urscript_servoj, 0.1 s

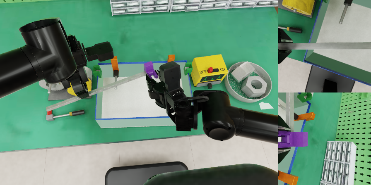R joints -44 -42 75 -119 -75 15 -58, 497 -26 235, 85 26 -45, 29 -96 0, 30. L joints -99 42 -111 -99 43 65 -60, 455 218 232, -16 -6 -99, -95 -27 17, 12. Camera 151 58 862, 41 -4 -91, -10 -99 0
servoj([-0.7645, -0.7297, 1.3054, -2.0790, -1.3162, 0.2661, -1.0169]) # right
rq_move(184) # right
servoj([-1.7351, 0.7285, -1.9380, -1.7199, 0.7535, 1.1378, -1.0396]) # left
rq_move(226) # left

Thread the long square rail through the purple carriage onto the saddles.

servoj([-0.7642, -0.7019, 1.3104, -2.0733, -1.3136, 0.2692, -1.0386]) # right
rq_move(255) # right
servoj([-1.7273, 0.7026, -1.9229, -1.7032, 0.7648, 1.1498, -1.0339]) # left
rq_move(255) # left
